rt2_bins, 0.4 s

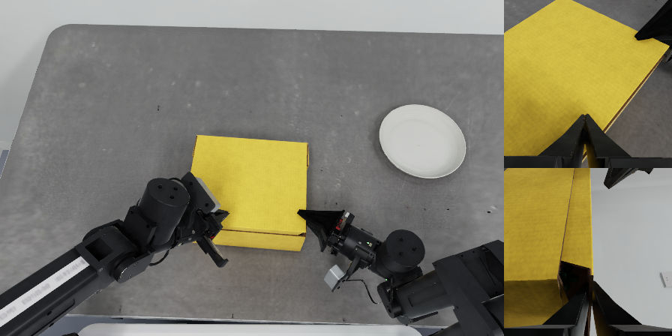R 266 -103 117, 54 84 -4, 8 -1 100, 3. L 252 47 148, 44 -59 -68, -80 -60 0, 0. Camera -1 -2 848, 45 0 -89, 0 -100 0

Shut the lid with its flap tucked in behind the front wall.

0 128 128 128 128 128 128 255 132 125 127 128 129 128 255
